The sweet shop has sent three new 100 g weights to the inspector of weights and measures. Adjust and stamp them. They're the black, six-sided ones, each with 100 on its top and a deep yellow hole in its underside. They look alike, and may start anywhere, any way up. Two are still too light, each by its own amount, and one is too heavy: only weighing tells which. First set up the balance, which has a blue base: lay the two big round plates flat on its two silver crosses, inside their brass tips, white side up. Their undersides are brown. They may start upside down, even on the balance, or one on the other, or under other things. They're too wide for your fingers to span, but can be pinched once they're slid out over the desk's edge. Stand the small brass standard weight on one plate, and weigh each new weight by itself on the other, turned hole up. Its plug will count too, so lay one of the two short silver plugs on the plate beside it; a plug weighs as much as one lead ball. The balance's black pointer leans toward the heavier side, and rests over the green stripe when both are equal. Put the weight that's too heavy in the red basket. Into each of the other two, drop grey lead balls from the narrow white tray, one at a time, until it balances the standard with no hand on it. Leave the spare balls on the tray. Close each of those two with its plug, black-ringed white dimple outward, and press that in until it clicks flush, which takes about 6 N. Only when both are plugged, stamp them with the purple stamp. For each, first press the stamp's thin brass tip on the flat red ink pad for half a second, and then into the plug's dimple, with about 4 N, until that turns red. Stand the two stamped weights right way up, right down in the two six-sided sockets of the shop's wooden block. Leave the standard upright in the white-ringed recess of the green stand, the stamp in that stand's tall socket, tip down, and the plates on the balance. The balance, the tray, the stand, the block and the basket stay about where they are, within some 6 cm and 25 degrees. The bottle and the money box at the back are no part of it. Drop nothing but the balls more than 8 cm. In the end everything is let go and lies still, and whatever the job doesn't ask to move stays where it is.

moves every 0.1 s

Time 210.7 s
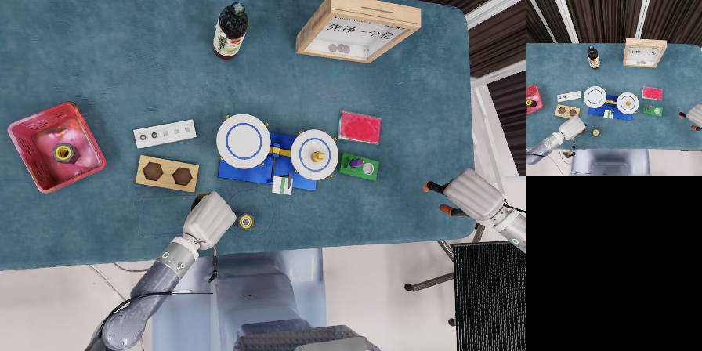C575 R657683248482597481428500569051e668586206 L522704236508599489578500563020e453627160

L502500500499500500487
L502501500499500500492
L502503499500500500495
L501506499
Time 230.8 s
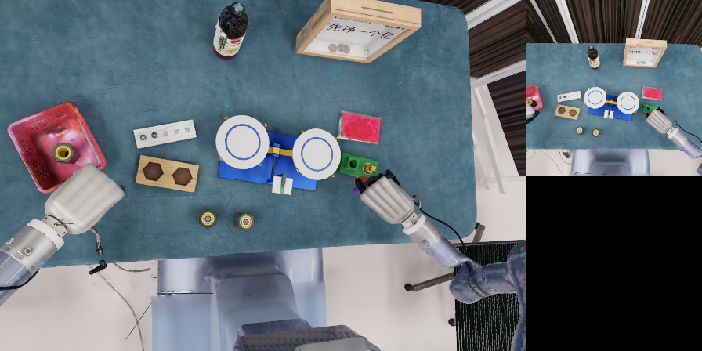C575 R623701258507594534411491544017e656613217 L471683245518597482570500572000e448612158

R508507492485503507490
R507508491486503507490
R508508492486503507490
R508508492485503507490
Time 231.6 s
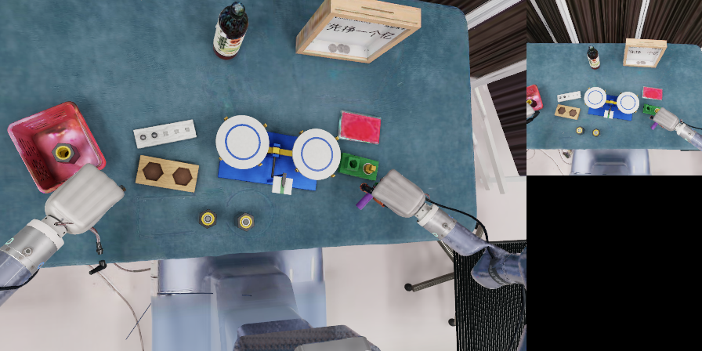C575 R628708250484598487418494557017e657609217 L471683245518597482570500572000e448612158

R508510490485503508490
R508510490486502508490
R507512490486502507490
R507512491487502506490
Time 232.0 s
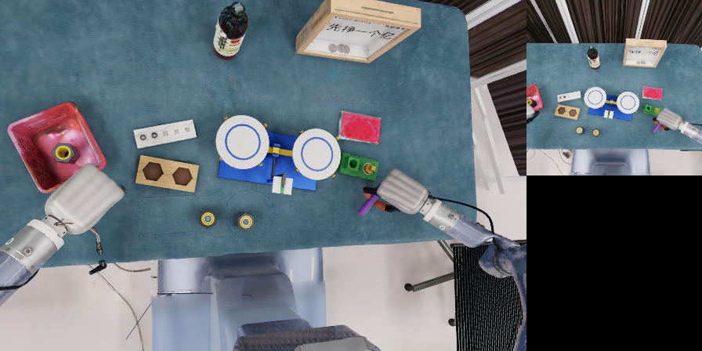C575 R631712246471590467421498562017e658613216 L471683245518597482570500572000e448612158

R505508495493501503490
R503509497497500501490
R501509497
R501510497498500501490
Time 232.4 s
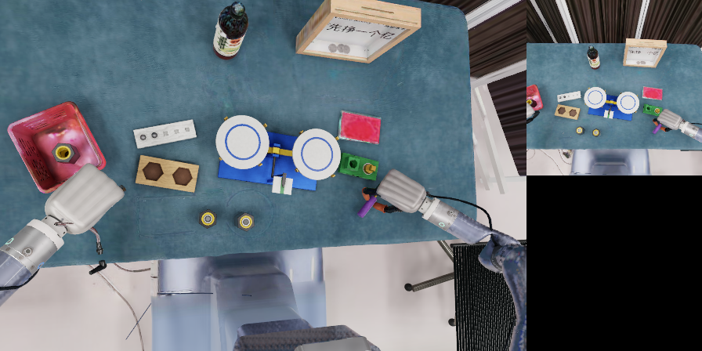C575 R632715245469587462422499562017e658618214 L471683245518597482570500572000e448612158

R501508498
R501507499
R500507498
R500507498
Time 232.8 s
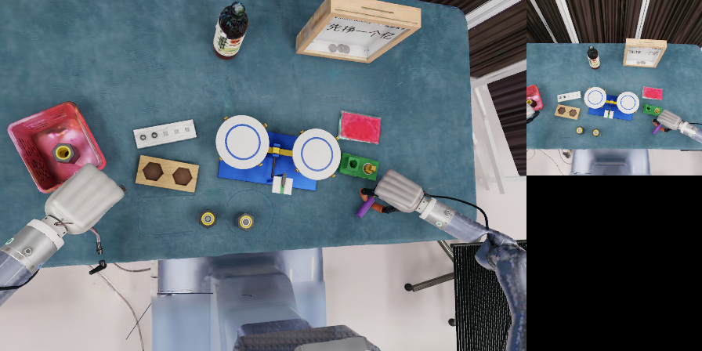C575 R632718245469587461422500562017e658621213 L471683245518597482570500572000e448612158

R500505499499500500514
R501502500499500500506
hold
hold
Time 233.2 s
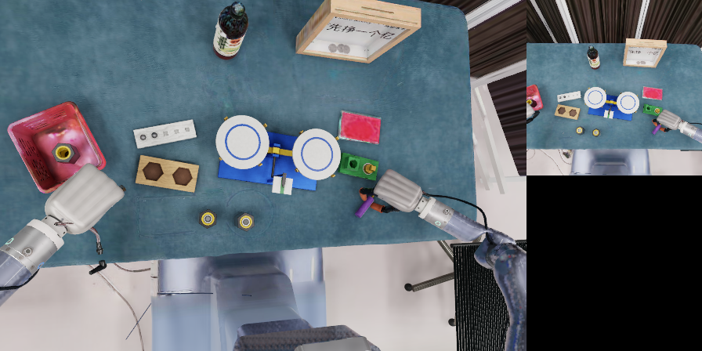C575 R632718245468586461422500562017e658622213 L471683245518597482570500572000e448612158

hold
hold
R500500499500500500514
R501499500500500500514
R501499500500500500509
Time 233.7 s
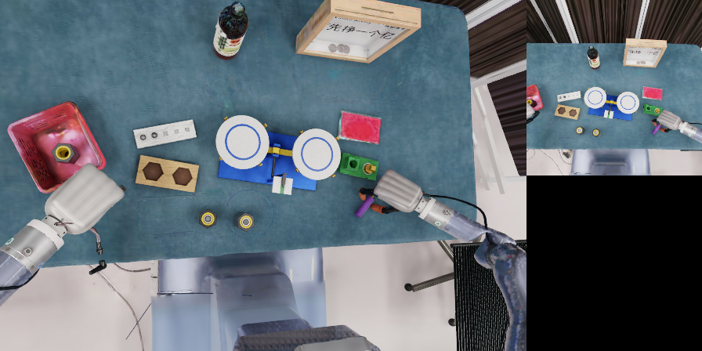C575 R632718245468586460422500562025e658621213 L471683245518597482570500572000e448612158

R501499500500500500505
hold
hold
R499499500507500494506
R498498498513500489506
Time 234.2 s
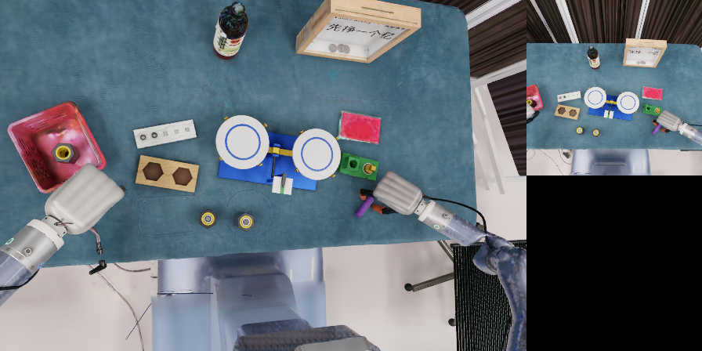C575 R632719245475591468421500561027e658619213 L471683245518597482570500572000e448612158

R494496496513502490505
R495497497513502489500
R495498496513502489500
R494497496513502490500
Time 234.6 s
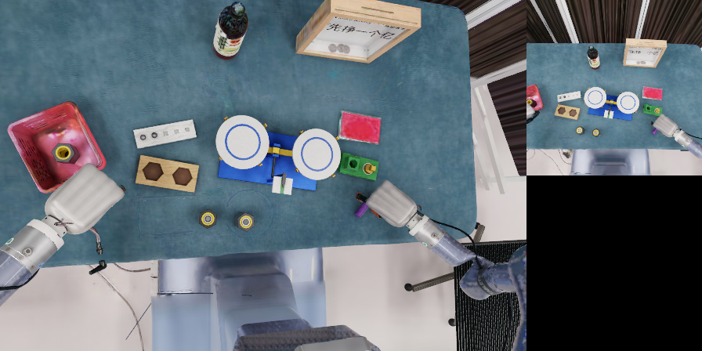C575 R631718244493599490421501561028e659616214 L471683245518597482570500572000e448612158

R494498495513502490500
R494499495513502490500
R493500494513501490500
R494501494513501490500
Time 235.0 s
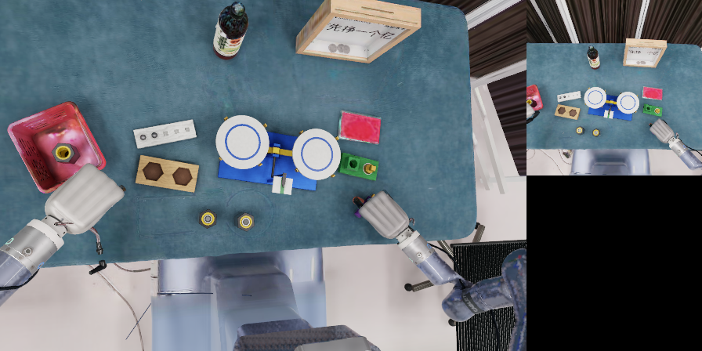C575 R631717242511599512421501561028e659621211 L471683245518597482570500572000e448612158

R493501494513502490500
R494501495514502490500
R493501494514501490500
R494502494514501489500
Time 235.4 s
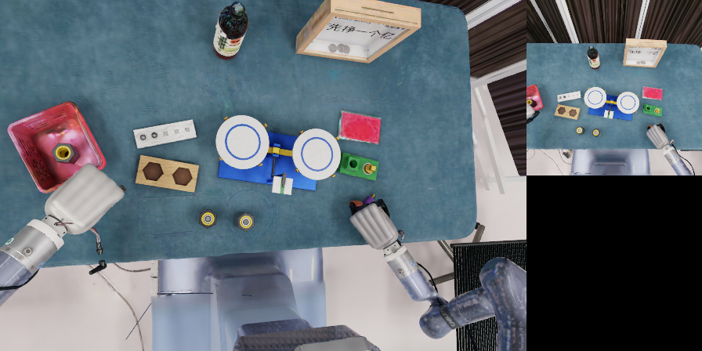C575 R629717241528590533421501562028e658632205 L471683245518597482570500572000e448612158

R494502495514501490500
R494502495514501490500
R495502495514501489500
R494502495514501489500
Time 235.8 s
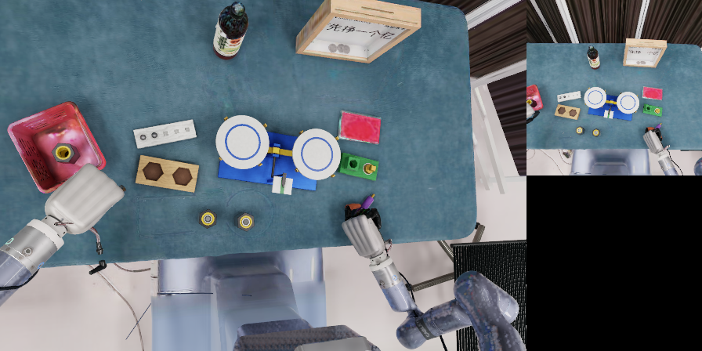C575 R628717239542575552422501562028e654644197 L471683245518597482570500572000e448612158

R496501497508501494500
R497501498
hold
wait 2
R501501501
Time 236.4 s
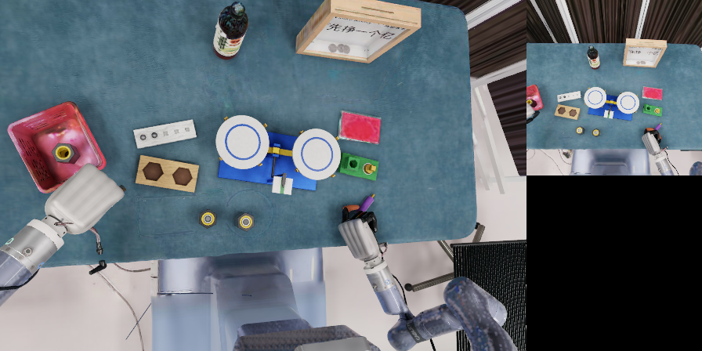C575 R627718239544571555422500563028e652648194 L471683245518597482570500572000e448612158

R501502502
R501502502500500500486
R501502501500500500486
R501501501500500500477
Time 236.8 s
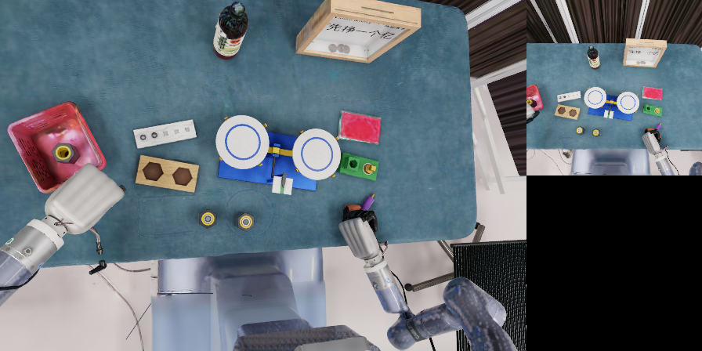C575 R628718239545571555422500563018e651648194 L471683245518597482570500572000e448612158

R500501500500500500484
R500501500500500500487
R500501500500500501487
R500500500500500501487
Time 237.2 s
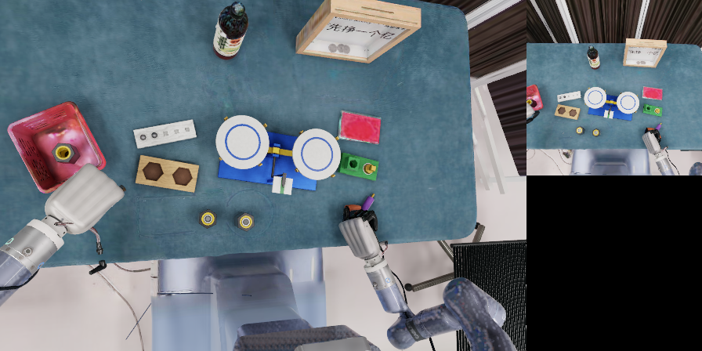C575 R628718239544571555422499563017e652648194 L471683245518597482570500572000e448612158

hold
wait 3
R500493501
R500486502499501502490
R500478511497503507490
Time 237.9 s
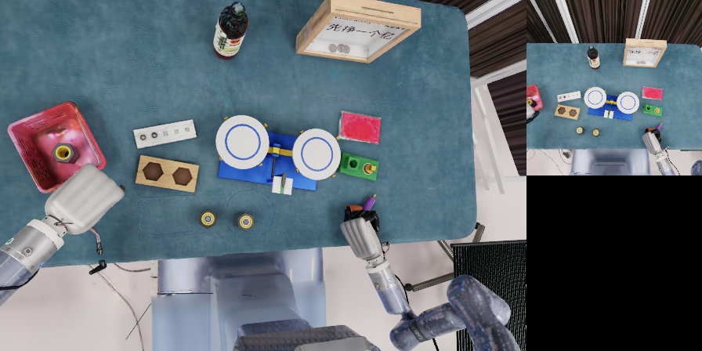C575 R627715240543574553423499564017e653645196 L471683245518597482570500572000e448612158

R501475517495504511490
R502475522493506513490
R503477524492506514490
R502478526492506515490
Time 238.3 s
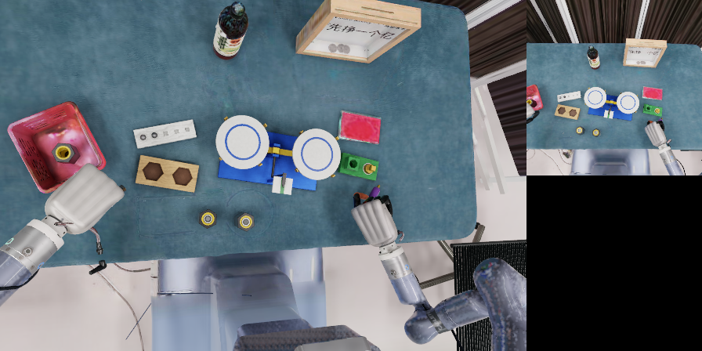C575 R627707247530587539430492571017e657632206 L471683245518597482570500572000e448612158

R503478526493506515490
R502479526493506515490
R502480525492506514490
R501482526492506514490
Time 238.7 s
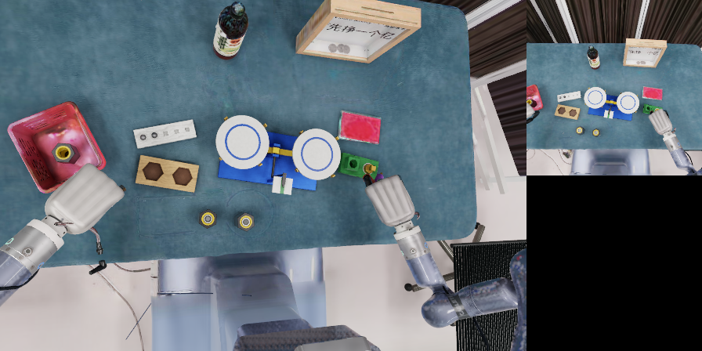C575 R627700257511596524440487579017e660617212 L471683245518597482570500572000e448612158

R501485526493506514490
R500488526493506514490e505470503
R499491525492506514490
R499494526492506514490
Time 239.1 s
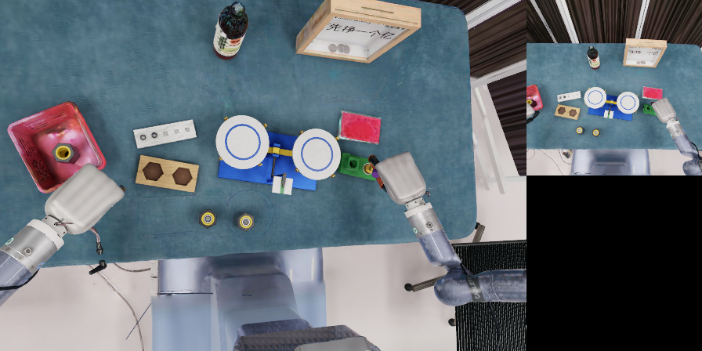C575 R625697266490599510451486586017e661605214 L471683245518597482570500572000e448612158

R500496527493506514490
R499499526493506514490
R498500526492506514490
R497501526492505514490
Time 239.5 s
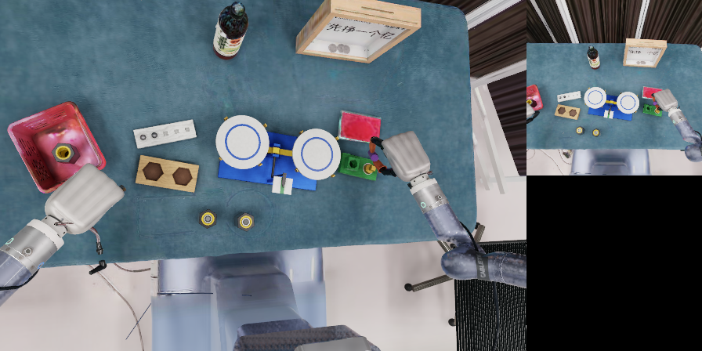C575 R623697275467594499463488592017e661601215 L471683245518597482570500572000e448612158

R498500526493505514490
R498501525493505514490
R497502525492505514490
R497502524492505513490
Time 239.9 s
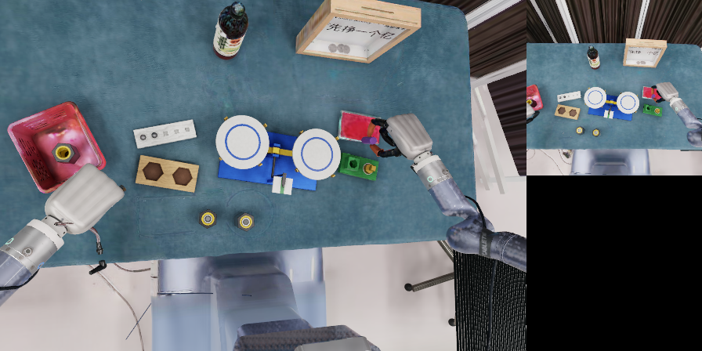C575 R622698285446584491474493596017e660602216 L471683245518597482570500572000e448612158

R498502521494504511490
R498502516496503508490
R498504512497502506490
R498504510497502505490
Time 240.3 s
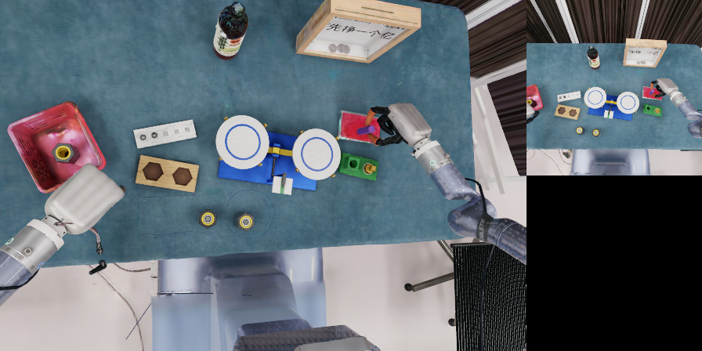C575 R621699291435575488479498598017e658605217 L471683245518597482570500572000e448612158

R498504508498501504490
R498503508498501504490
R499502506
R499503504500500501490
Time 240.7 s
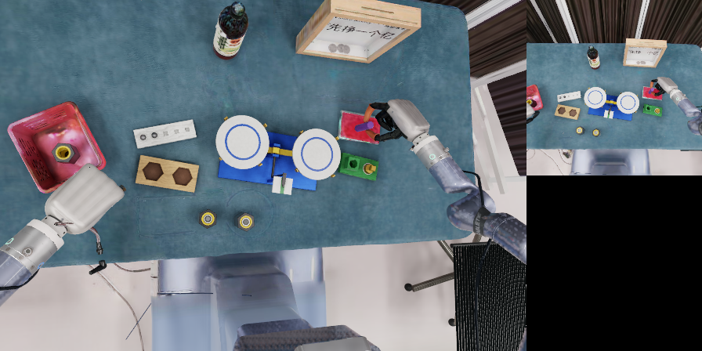C575 R620700294431571487481500598017e657608218 L471683245518597482570500572000e448612158

R498505503
R499507502500500501490
R500504501
hold
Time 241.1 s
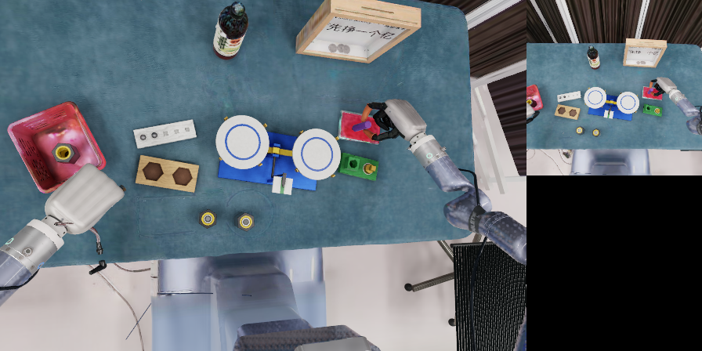C575 R620702294430570487482500598017e656610218 L471683245518597482570500572000e448612158

hold
hold
R500502501499500500490
R501506501
R501506501
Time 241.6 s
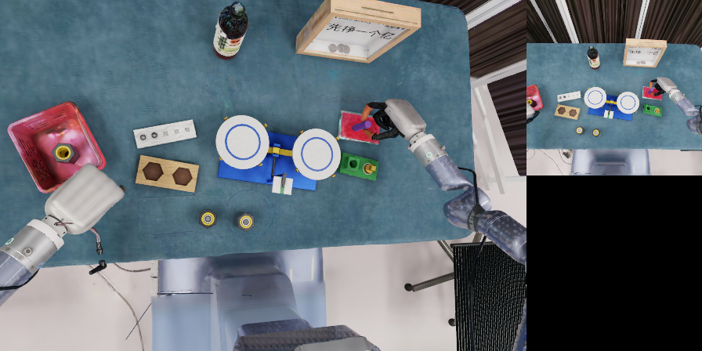C575 R620703294430570487482501598017e655611218 L471683245518597482570500572000e448612158

R500503500
R500503500
R500504499
R500503499
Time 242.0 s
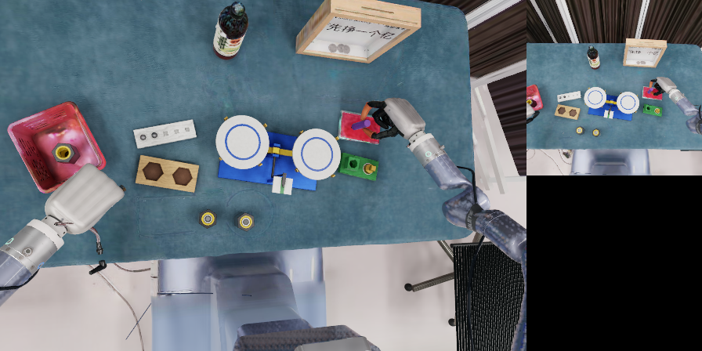C575 R620703295430570487482500598017e655612218 L471683245518597482570500572000e448612158

R500503498
R500503498
R500503498
R500503498
R500502498
R500502498
R500501498
R500500500
hold
